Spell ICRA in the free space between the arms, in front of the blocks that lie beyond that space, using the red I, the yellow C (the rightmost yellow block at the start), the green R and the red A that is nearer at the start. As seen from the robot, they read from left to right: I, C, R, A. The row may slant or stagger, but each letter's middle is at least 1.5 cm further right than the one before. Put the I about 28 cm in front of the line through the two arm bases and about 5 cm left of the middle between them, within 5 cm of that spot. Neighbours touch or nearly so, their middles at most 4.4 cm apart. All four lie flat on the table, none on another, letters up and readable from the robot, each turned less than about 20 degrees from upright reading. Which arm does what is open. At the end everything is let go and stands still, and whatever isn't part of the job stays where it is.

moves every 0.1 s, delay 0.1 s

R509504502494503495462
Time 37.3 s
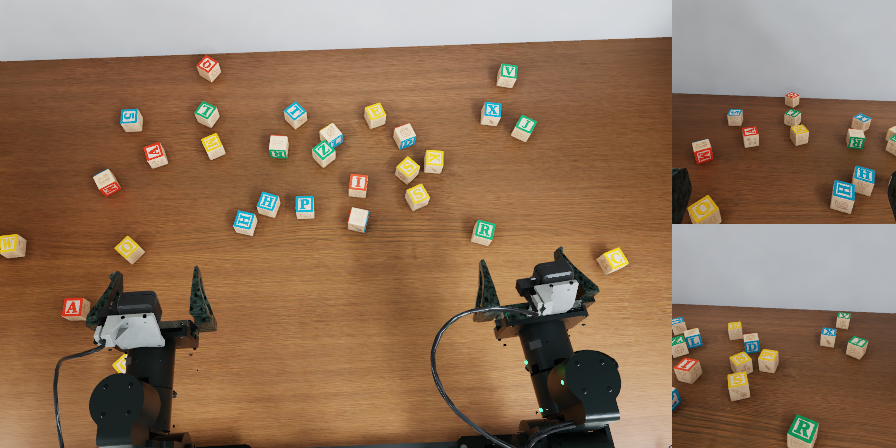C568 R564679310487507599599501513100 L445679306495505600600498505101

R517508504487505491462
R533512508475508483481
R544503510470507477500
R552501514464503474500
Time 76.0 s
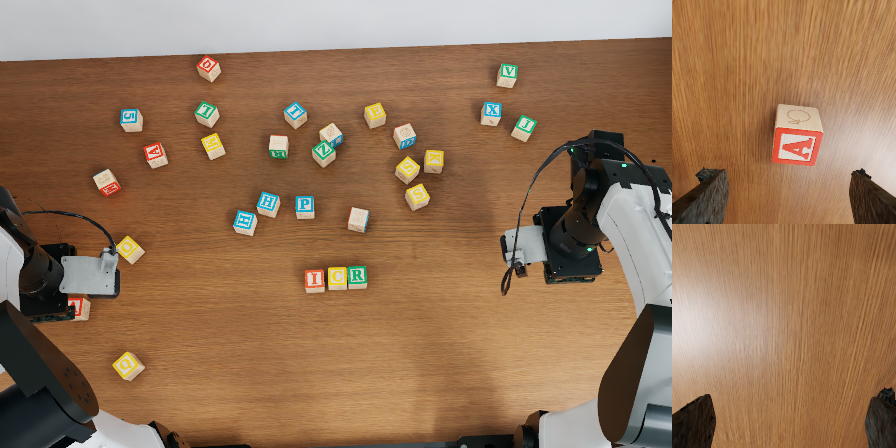C568 R583706315500600497496503600057 L400713305491600497514498401062

R499498500
R500497501
R500497501
R500497501
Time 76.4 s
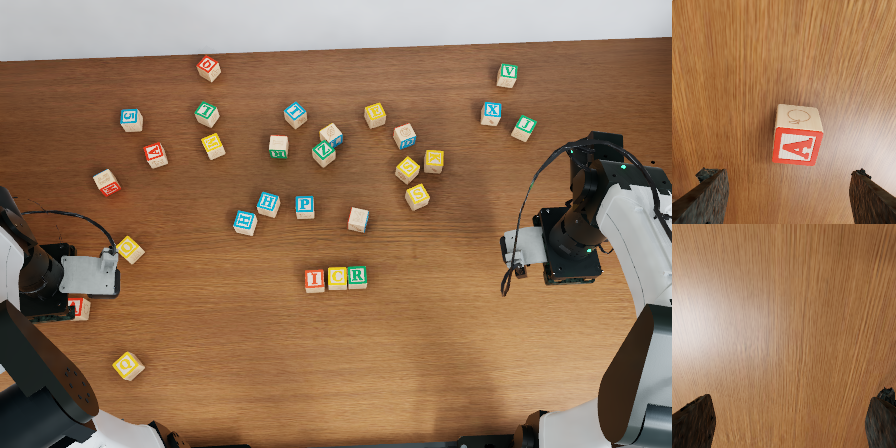C568 R583706315500600497496503600057 L400713305491600497514498401062

R500498501
hold
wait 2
L499507495
L498513491500498500500
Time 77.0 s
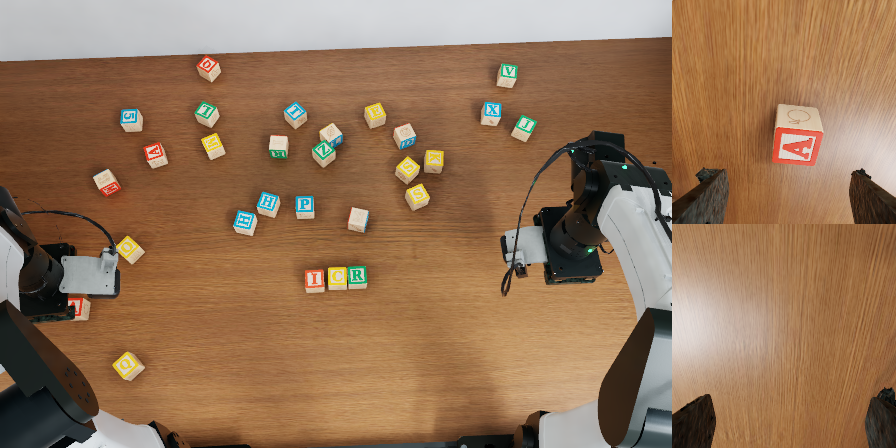C568 R583705315500600498496502600057 L400713305491600497514499401062

L498525489
L503535487497499498500
L505533489497500497500
L506527489496500497500
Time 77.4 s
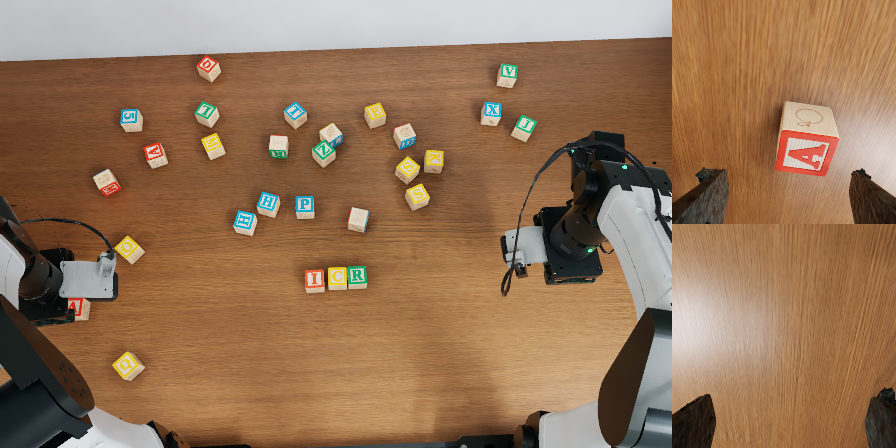C568 R583705315500600498496502600057 L397719305489599500516501401062

L504519492497500498500
L503516495498500498500
L504513493498500498500
L505510492497500498500
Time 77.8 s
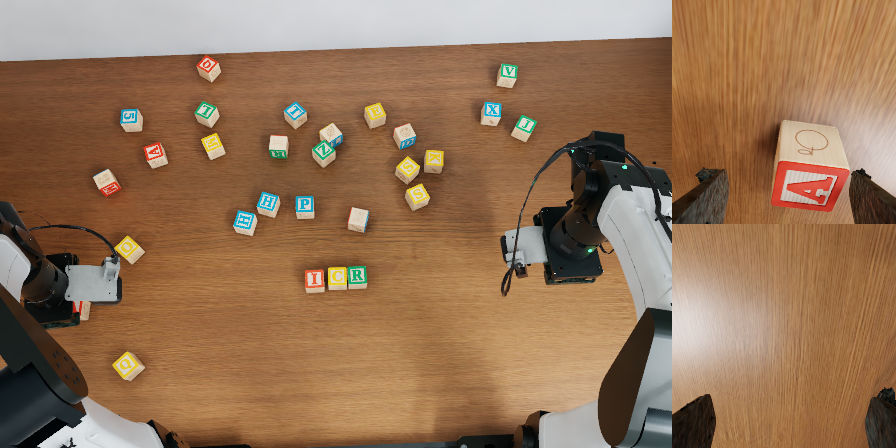C568 R583705315500600498496502600057 L396724305489599499516501401062

L506507492497500498500
L507507492498501498500
L506506493
L506506493
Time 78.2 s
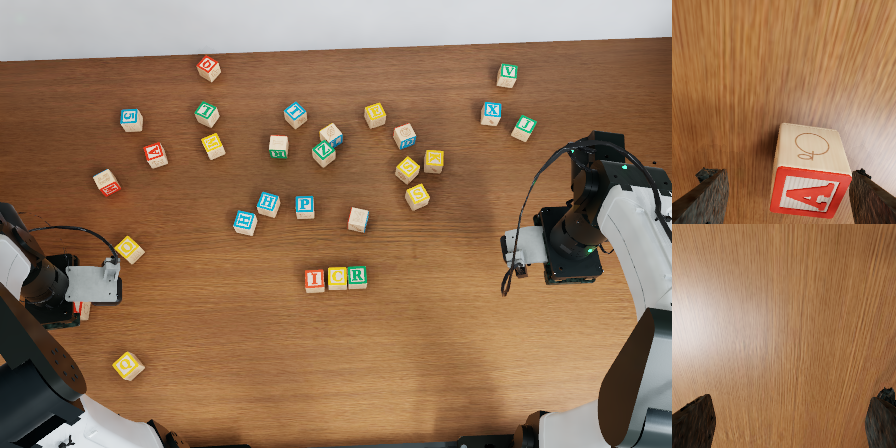C568 R583705315500600498496502600057 L396724305490599498516500401062

L505504494
L503502496
L502501498
hold
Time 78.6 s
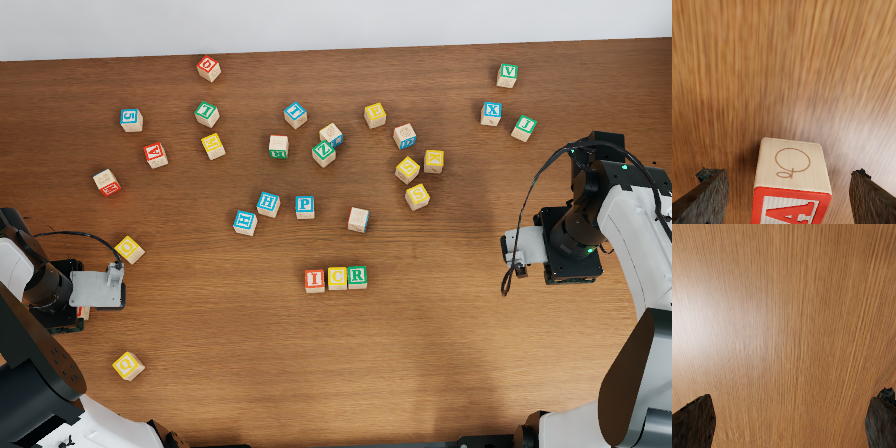C568 R583705315500600498496502600057 L398726303491600497516498401062

hold
L499498501
L499498501
L499498501
L499498501
L499498501
L499498501
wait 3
L500498501
hold
L499498501
hold
hold
L500499501500500500460
L500499501500500500460
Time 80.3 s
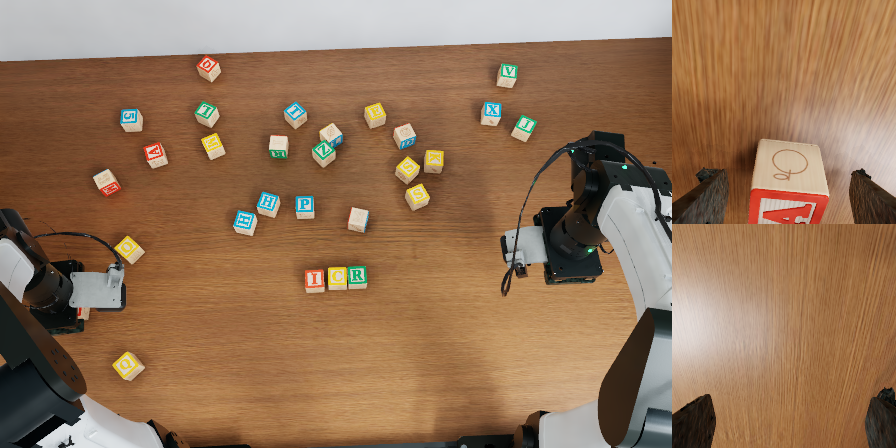C568 R583705315500600498496502600057 L398726303491600497516498401052

L499499501500500500473
L499499502500500501484
L499499502500500501485
L499499502500500500485
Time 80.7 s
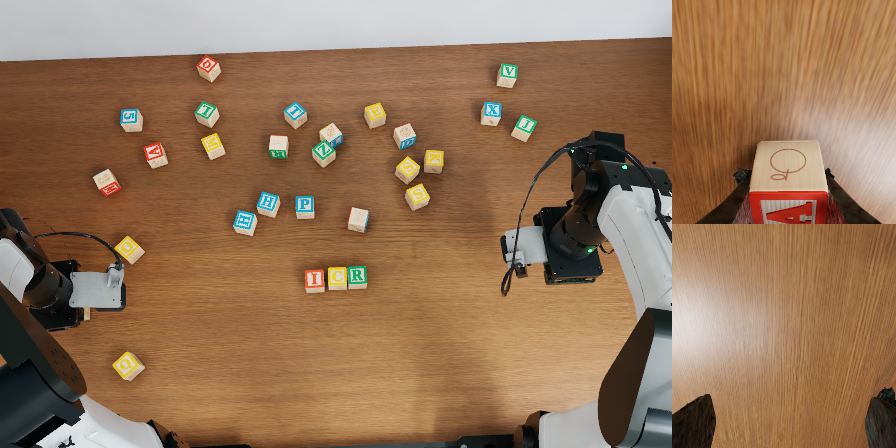C568 R583705315500600498496502600057 L398726303491600497516498401030

L494483509504500503490
L489467516507500505490
L492456513507500505490
L497453508505500503490
L523464501500500499490
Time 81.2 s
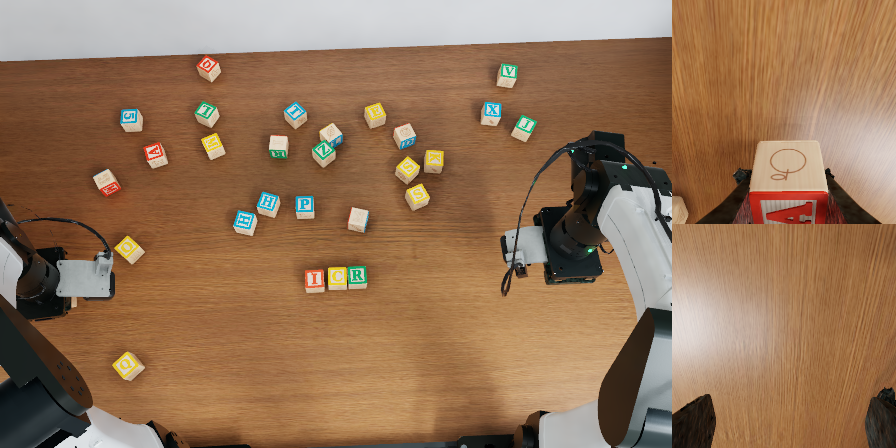C568 R583705315500600498496502600057 L395716306487599502515504401030

L544474500498500497490
L565486501497500496490
L576495502497498496490
L581501500496496496490
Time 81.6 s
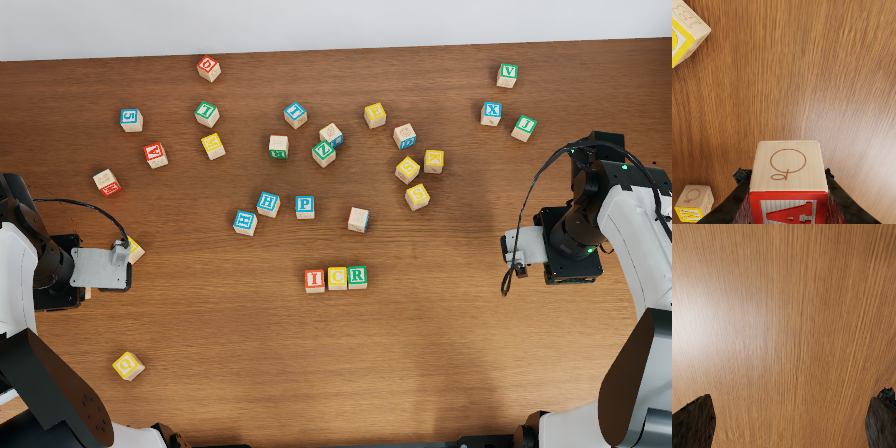C568 R583705315500600498496502600057 L409705307489599502511503401030

L581502499496494496490
L580501501497493498490
L579500500497492498490
L578501500497492499490
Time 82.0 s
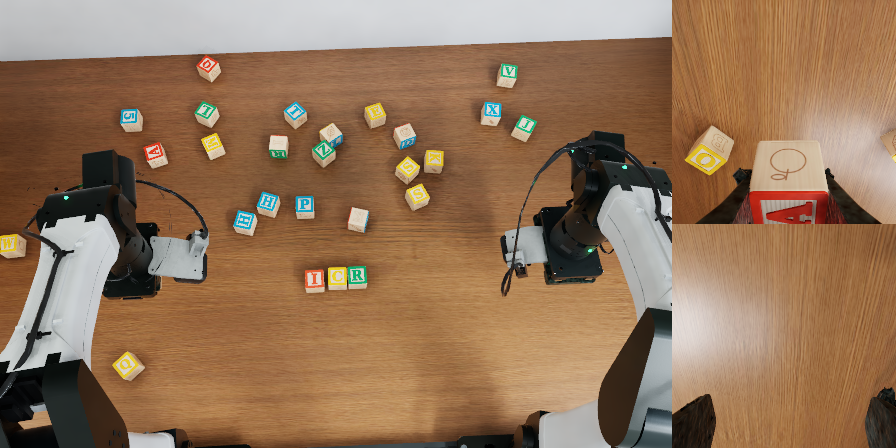C568 R583705315500600498496502600057 L437703310491600500507500400030

L577500504498491499490
L578501508499491500490
L578504508498491500490
L578506506497491500490
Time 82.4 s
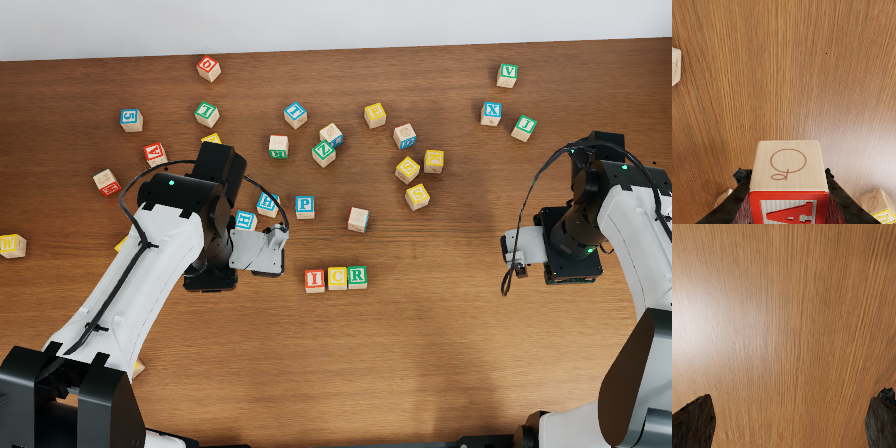C568 R583705315500600498496502600057 L463701312491600500505501400030

L578506507497491501490
L577508506497492501490
L576509505498493501490
L566511503498493501490
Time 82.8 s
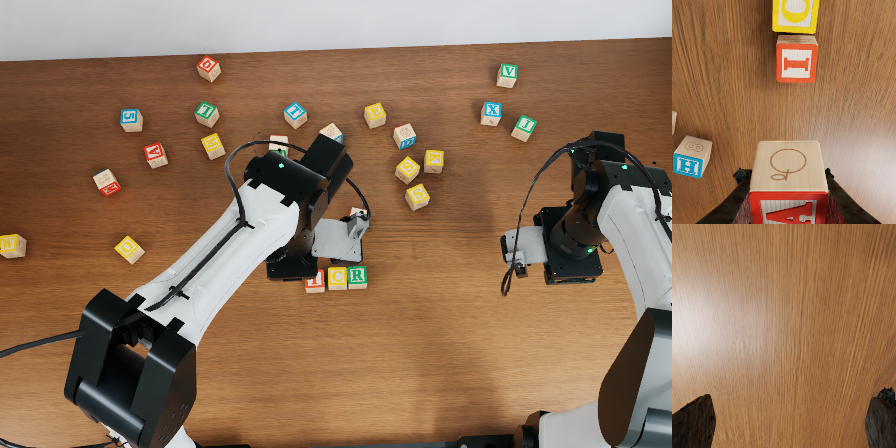C568 R583705315500600498496502600057 L490701315490600500506501400030

L558512502498494501490
L539514501497494502490
L526517499497495502490
L513515497497496502490
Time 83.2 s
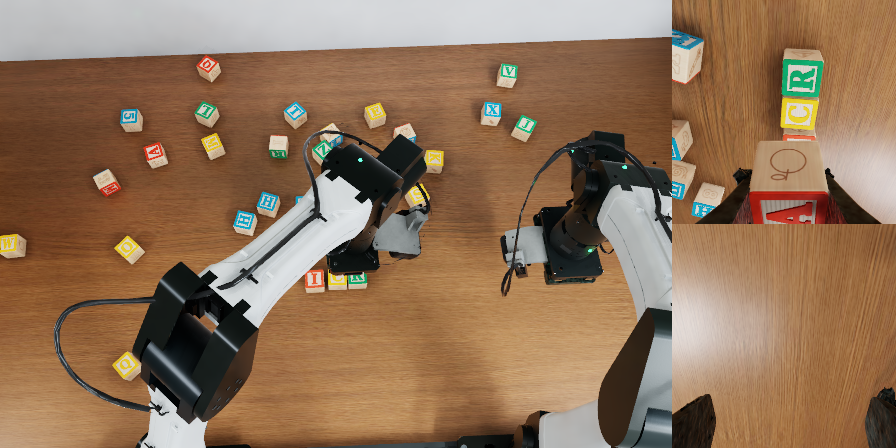C568 R583705315500600498496502600057 L507702317490600501509502400030

L507513496497497501490
L505511496497498501490
L505510496497499501490
L505510496497499501490
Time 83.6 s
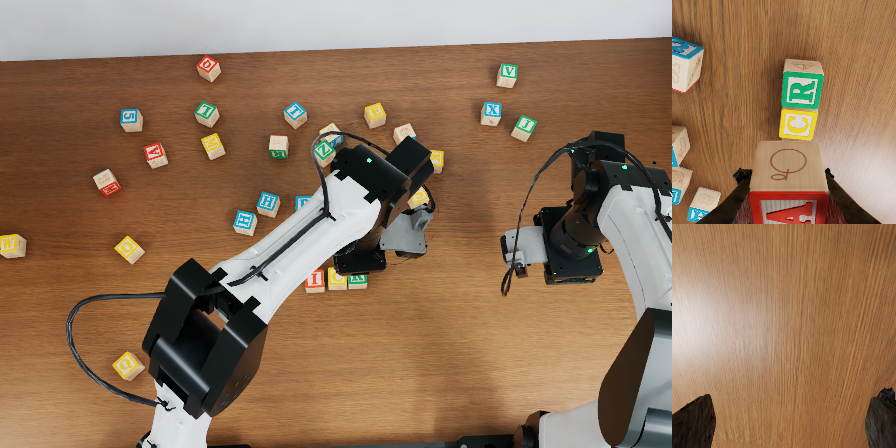C568 R583705315500600498496502600057 L508703317490599501511502401030

L505510496497499501490
L504510496497499501490
L503506497
L501502499
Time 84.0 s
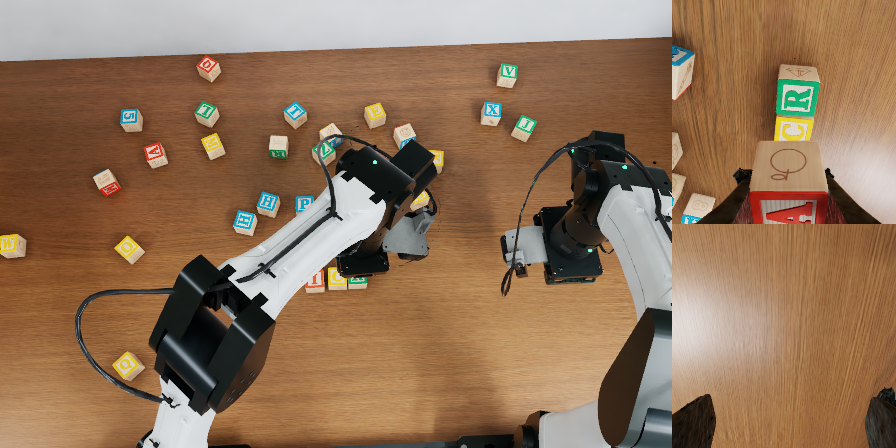C568 R583705315500600498496502600057 L509705317489599499512500401030

L501500500
hold
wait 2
L508504498500501500490
L516507497500502500490
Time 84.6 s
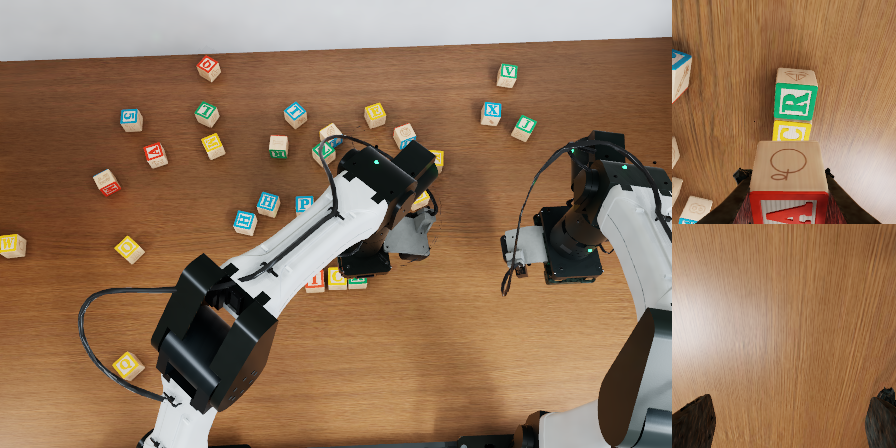C568 R583705315500600498496502600058 L510706317489599498512500401030

L525513495500503500490
L530517495500504500490
L525523497500504500490
L520527499500504500490
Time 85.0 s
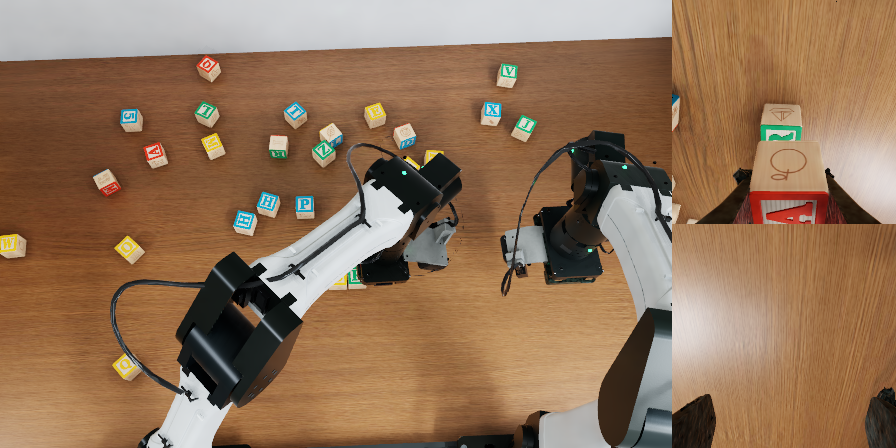C568 R583705315500600498496502600058 L518710314488599498508499400030

L510531501
L504533501
L498530498
L493528494498500503490
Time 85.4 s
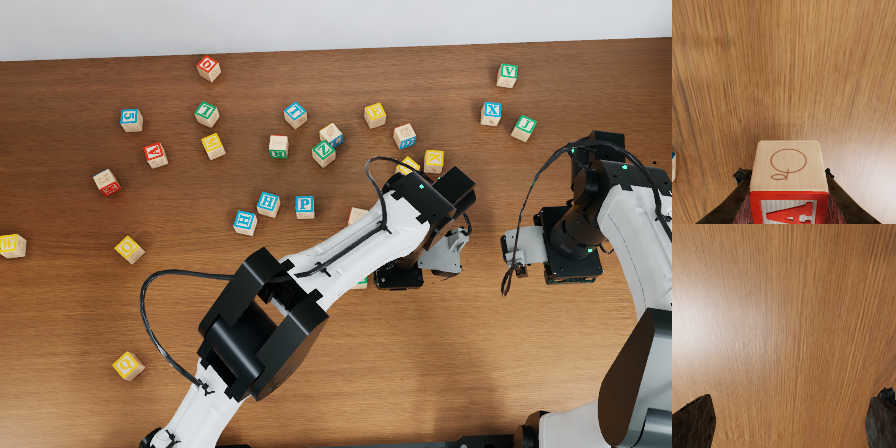C568 R583705315500600498496502600058 L523719316490600500505501400030

L489521497498500503490
L486514500
L486511501
L487511501
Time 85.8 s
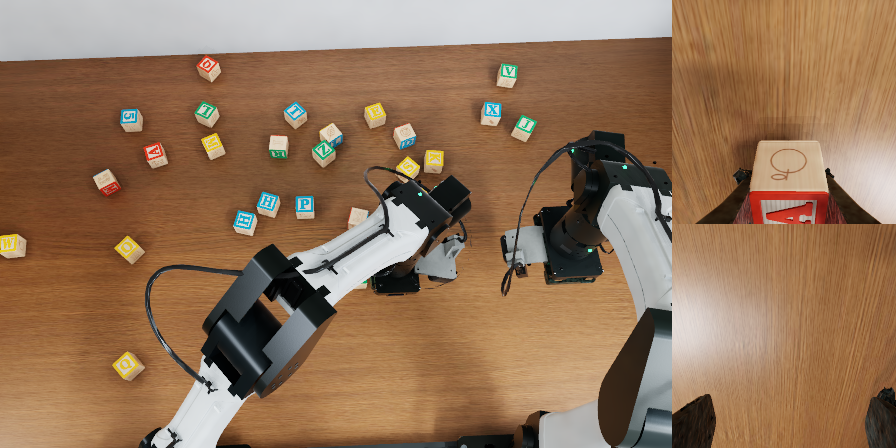C568 R583705315500600498496502600058 L522724315489599499505500400030

L488509501
L489507501
L490506501
L490505501
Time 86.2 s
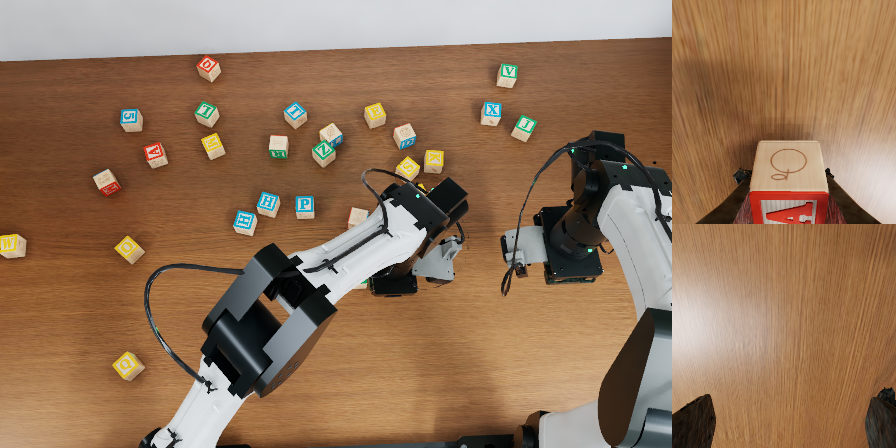C568 R583705315500600498496502600058 L522725315489599499505499400030

L490505501
L490505501
L492503502
L496501502
L498500501
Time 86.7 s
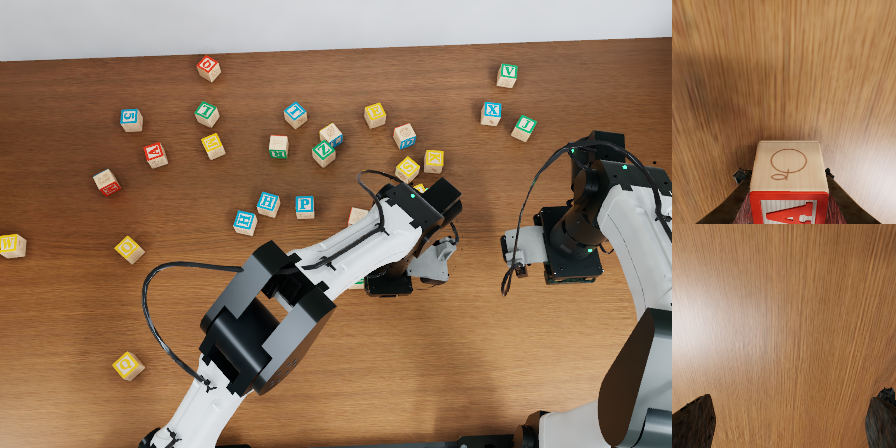C568 R583705315500600498496502600058 L520726315488599498505498400030

hold
hold
L499499500500500500529
L500499500500500500529
